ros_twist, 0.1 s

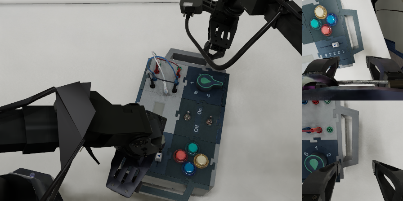R 478 -43 133, -1 18 -98, 100 -6 -2, 59. L 128 65 167, 1 0 -100, -97 26 -1, 58. Camera -18 16 741, 45 9 -89, 20 -98 0

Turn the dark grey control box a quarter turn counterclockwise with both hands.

right_twist: {linear: {x: 0.002, y: -0.070, z: 0.021}, angular: {x: 0.00, y: 0.00, z: 0.00}}
right_gripper: {position: 0.066}
left_twist: {linear: {x: 0.075, y: 0.095, z: 0.023}, angular: {x: -0.02, y: 0.00, z: -0.32}}
left_gripper: {position: 0.065}
